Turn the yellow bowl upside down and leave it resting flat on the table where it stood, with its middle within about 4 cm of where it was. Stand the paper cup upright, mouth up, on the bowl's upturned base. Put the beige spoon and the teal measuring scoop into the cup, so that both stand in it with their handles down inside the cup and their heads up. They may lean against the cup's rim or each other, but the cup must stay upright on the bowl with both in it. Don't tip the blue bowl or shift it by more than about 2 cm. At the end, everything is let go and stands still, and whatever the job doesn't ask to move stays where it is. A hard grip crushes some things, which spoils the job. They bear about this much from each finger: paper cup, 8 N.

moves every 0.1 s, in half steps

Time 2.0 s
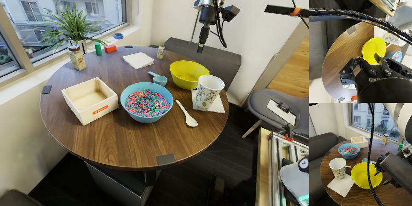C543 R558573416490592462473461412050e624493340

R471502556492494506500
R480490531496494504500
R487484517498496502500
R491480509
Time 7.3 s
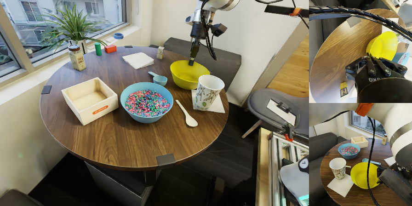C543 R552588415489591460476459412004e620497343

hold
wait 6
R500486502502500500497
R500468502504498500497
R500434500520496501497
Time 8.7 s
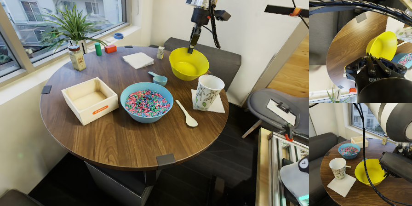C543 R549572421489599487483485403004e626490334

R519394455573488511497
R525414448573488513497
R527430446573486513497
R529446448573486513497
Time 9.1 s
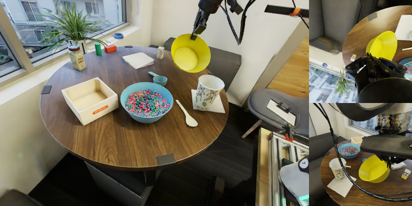C543 R548558421486596526489524404004e641481320

R527456448573484513497
R527464450573484513497
R527468452573482515497
R529470458573482515497
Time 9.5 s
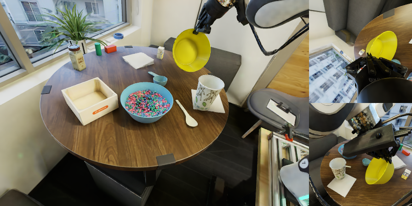C543 R549551420479577560495560420004e652479311

R530474462567484514497
R528484462549488511497
R524488464543488509497
R520490469537490508497
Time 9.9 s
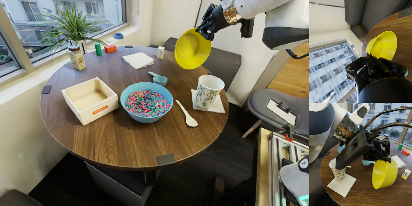C543 R551549419472556578497580441004e655479305

R518492473539490508497
R516494475535490508497
R519500479541490509497
R519500481535492508497
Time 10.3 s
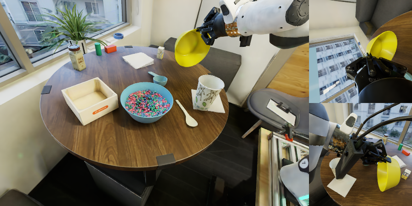C543 R552549420466539586497590457004e654479303

R523502487547490509497
R524514495561488510497
R522528499571486512497
R516550497569484514497
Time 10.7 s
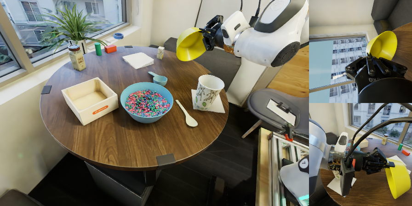C543 R556550424462510592496599488004e652479305

R510566497565482512497
R506572494551482509497
R501572490537484508497
R497556486520488505497
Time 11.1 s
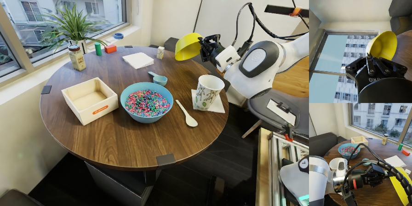C543 R557561426457484589493599514004e643480315

R499536484510490505497
R501514482506492504497
R503498482504494504497
R503494482502494504497
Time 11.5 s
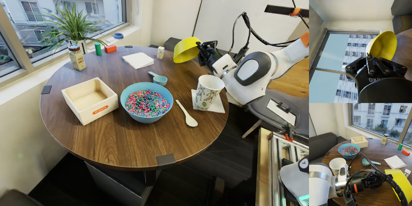C543 R556565426457481588493598517004e639481319

R503494480502494504497
R503494480500494504497
R503496480500494504497
R505496482
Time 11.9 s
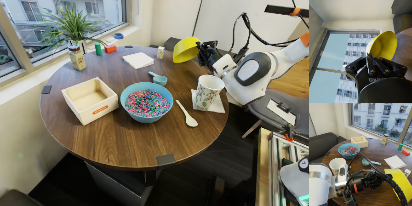C543 R556565426456481588491598517004e639481319

R507496484
R507494488
R507492492
R506492496
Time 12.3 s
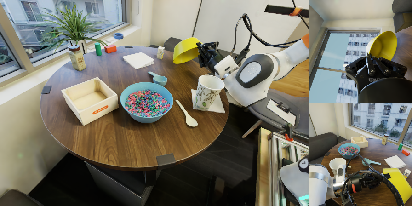C543 R556564424455480587490598517004e639481319

R504494500
hold
hold
R498504502
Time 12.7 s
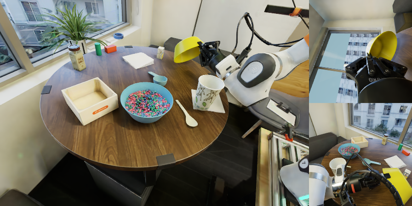C543 R557563424455480587490598518004e640481318

R498504502
R498504502
R498504502
R498504502
R498504502
R498504502
R498504502
R507498484494500494540
R518490467488500493540
R516484469479500487540
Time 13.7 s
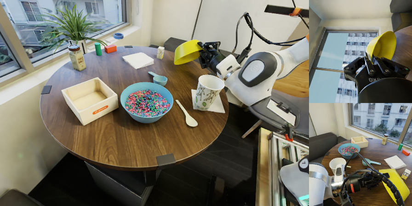C543 R557565422453485587492599513021e642480316

R517476477475502484540
R517490483469504482540
R517508491467506480540
R514530495463506478540
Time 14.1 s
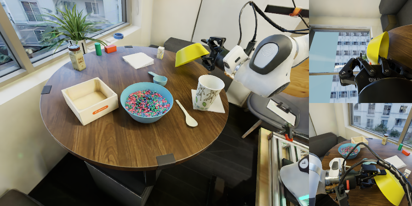C543 R559566419452504588501600496060e649479307

R508546499460504476532
R504558502460504476523
R502566504460504476513
R498570506463504478500
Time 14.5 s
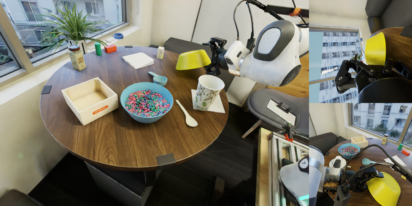C543 R561574417454527584513596476088e651479307

R495574508463504478500
R491574511467504480500
R489570513469502482500
R487556513477502487500
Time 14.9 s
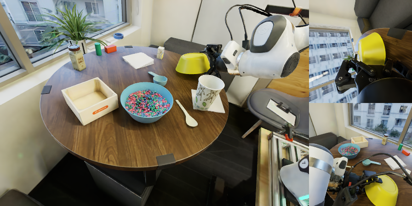C543 R562583416458544579521590461088e648479311

R489544515483502491500
R492528504490502495500
R498518494494502494500
R508508475
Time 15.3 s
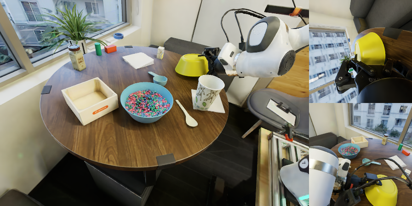C543 R562588415459549577523587456088e646479313

R518504461
R525494446
R530480436
R526460438
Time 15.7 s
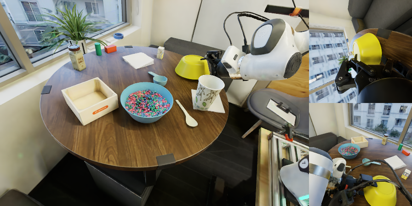C543 R565589410460551576524586455088e649479310

R523446446
R516452463
R510468475
R507484486
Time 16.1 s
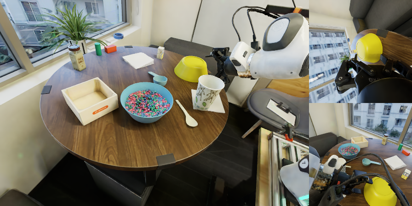C543 R567583405459550577523587456088e654479303

R503496490
R501500492
R500500494
R500498494
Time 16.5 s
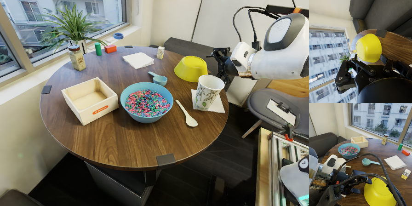C543 R567583405460550577523586455088e655479302

R500496496
R500496496
R498498496
hold
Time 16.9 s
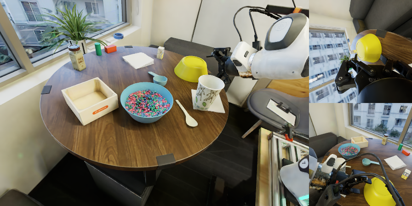C543 R567582404460550577524586456088e655479302

hold
hold
hold
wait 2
R502494508498506504500
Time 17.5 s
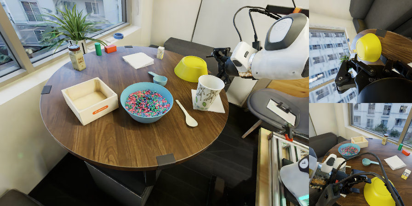C543 R567582404460550577523586455088e655479301

R503486512497514508500
R503470522491528515500
R506454532487542519500
R509436544483554523500
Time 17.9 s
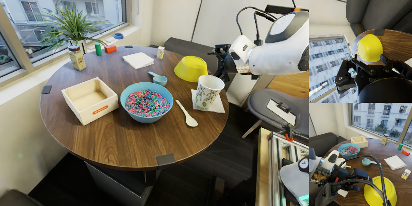C543 R567579405468553578509584446088e656479300

R507426550482560527500
R509430552482564529500
R509438552482566529500
R509458552480566527500
